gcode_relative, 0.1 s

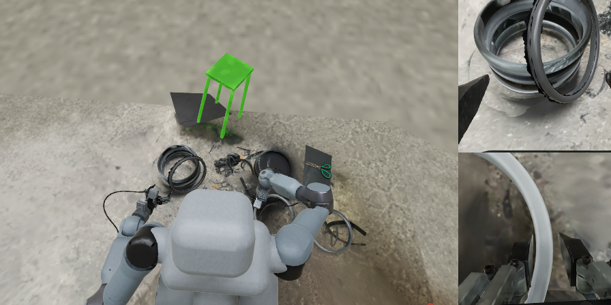R 271 -192 21, -39 11 -91, 26 97 1, 26. L 303 348 238, 79 -18 -59, -25 -97 -4, 101. Camera -12 -21 1483, 41 2 -91, 8 -100 2

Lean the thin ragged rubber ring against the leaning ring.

T1 G91 G1 X0.6 Y0.0 Z1.7 A0.1 B-0.1 C-0.1 S0.0
